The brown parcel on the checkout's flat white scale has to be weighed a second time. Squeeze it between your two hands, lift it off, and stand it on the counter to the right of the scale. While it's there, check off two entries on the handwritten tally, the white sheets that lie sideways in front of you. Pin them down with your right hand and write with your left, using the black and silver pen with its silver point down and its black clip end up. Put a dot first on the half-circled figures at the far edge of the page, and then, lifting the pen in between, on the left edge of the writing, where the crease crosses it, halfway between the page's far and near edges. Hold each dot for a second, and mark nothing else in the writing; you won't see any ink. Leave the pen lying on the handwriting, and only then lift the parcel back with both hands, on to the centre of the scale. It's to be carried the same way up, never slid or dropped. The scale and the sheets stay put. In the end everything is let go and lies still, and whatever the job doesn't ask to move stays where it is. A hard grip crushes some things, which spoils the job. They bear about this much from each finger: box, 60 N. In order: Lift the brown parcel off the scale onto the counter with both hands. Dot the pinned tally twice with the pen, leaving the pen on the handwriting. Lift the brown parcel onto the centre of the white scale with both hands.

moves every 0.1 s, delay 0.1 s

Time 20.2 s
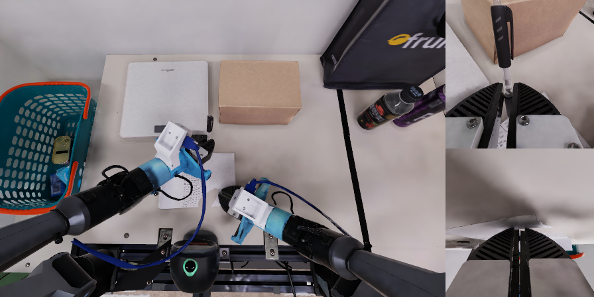C574 R497642259430561538452500413000 L489630293560555558577481439011

L496509495497500502490
L496508496
L496507496
L496507496
L496507497
L496507496
L496507497
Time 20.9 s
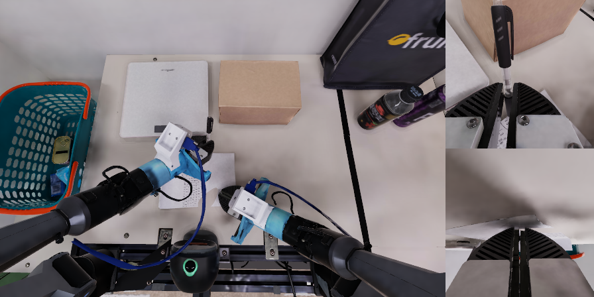C574 R497642259430561538452500413000 L489631292560556557577481439011

L497506498
L498504499
L498503499
L498503499
